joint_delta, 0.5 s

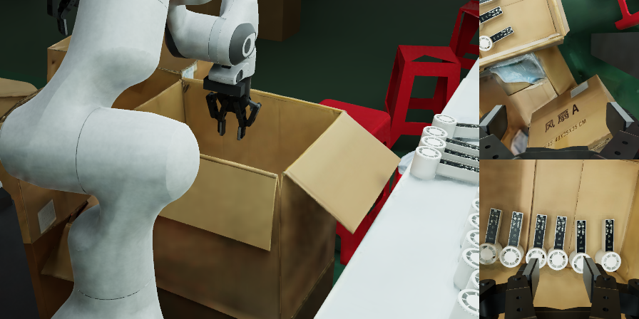R joints 32 36 0 -103 7 140 137, 555 55 72, -2 8 -100, -42 90 8, 39. L joints 0 -41 -1 -153 0 112 44, 325 302 318, -1 1 -100, -100 0 1, 85. Camera -314 -893 688, 60 64 -48, 73 -69 0

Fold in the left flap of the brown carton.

R464409496436527471473500 L500500500500500500500501
